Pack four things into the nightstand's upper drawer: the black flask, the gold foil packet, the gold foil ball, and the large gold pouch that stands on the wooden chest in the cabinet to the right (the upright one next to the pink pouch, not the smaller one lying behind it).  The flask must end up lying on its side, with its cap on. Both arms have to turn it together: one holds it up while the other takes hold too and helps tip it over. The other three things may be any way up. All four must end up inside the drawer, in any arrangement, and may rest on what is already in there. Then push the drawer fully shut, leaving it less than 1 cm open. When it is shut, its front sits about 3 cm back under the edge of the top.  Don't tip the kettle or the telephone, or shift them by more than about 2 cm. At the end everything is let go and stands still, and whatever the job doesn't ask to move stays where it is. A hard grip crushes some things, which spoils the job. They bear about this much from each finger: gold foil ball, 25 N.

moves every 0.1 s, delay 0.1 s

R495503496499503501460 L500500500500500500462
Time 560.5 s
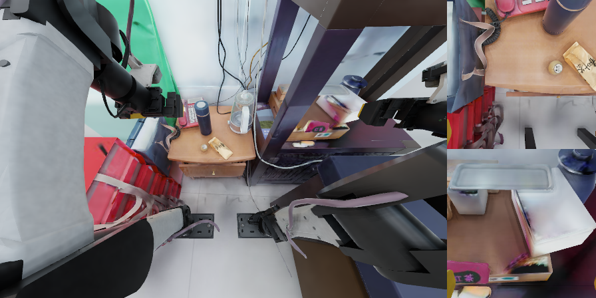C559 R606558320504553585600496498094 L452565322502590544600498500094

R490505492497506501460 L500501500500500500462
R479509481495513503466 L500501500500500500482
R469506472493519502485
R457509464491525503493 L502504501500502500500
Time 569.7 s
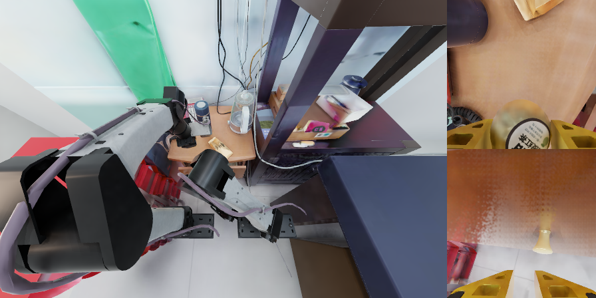C559 R481663302470563571595525518012 L462609334505593535519534408034

R505499496499503500500 L488492494503513510500
R507499499500503499500 L492497495502507506500
R507498501501503499500 L494498496501504504500
R507499501501503498500 L494498496501502502500
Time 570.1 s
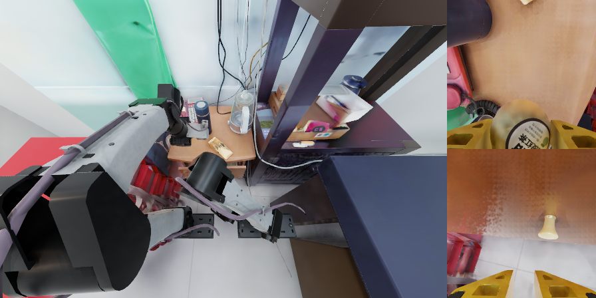C559 R480664300469564570595527517012 L459607333501592538503538408034

R507498502501503498500 L495497497
R507498502501503498500 L495497497
R506498503502502499500 L497498497
R505499502 L498499497
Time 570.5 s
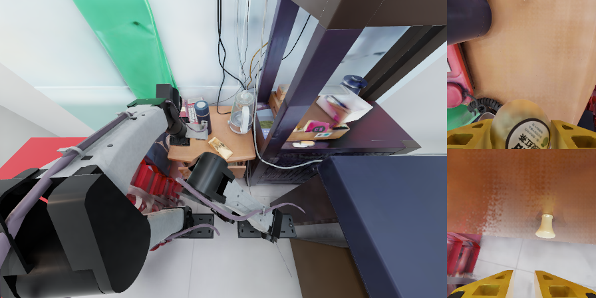C559 R481663300470564570595527516012 L458606333501592539501539408034

R504500501 L499500498
R503502501
R502502500
R502502500
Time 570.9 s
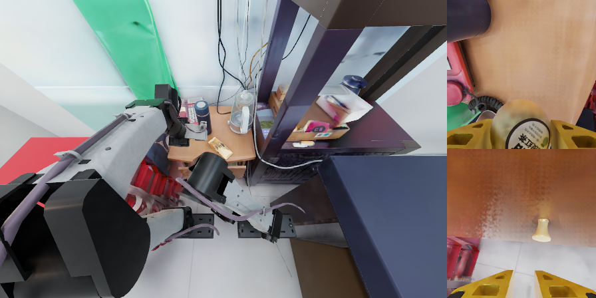C559 R482663301470563571595527516012 L458606332501592539501539408034

R501502500
R501502500
R501502499
R501502499
R501502500
R501502500
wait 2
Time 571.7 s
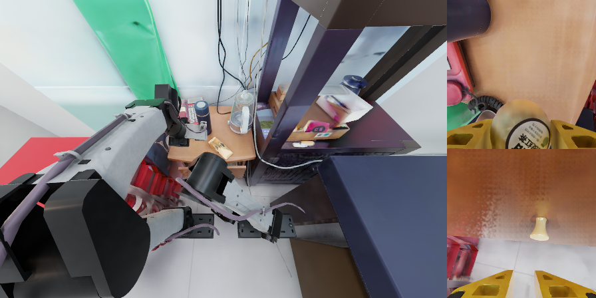C559 R482663300471564571595526516012 L458606332501592539501539408034

hold
hold
R499500499500500500516
R499499499499500500516
